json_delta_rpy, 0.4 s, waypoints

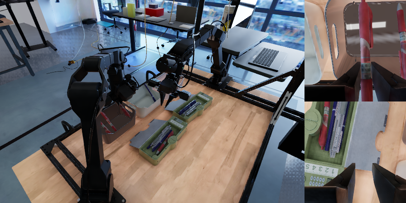R 58 47 147, 2 42 -91, 98 19 10, 17. L 238 159 131, 8 -3 -100, 5 100 -3, 10. Camera -258 517 629, 49 -59 -64, -77 -63 0

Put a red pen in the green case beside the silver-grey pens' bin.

{"right": {"position": {"x": 33.1, "y": -50.2, "z": 18.8}, "rotation": {"roll": -5.9, "pitch": -6.5, "yaw": 15.0}, "grip": 0.21}, "left": {"position": {"x": -62.3, "y": -11.3, "z": 5.1}, "rotation": {"roll": -5.1, "pitch": 2.8, "yaw": 12.0}, "grip": 0.00}}
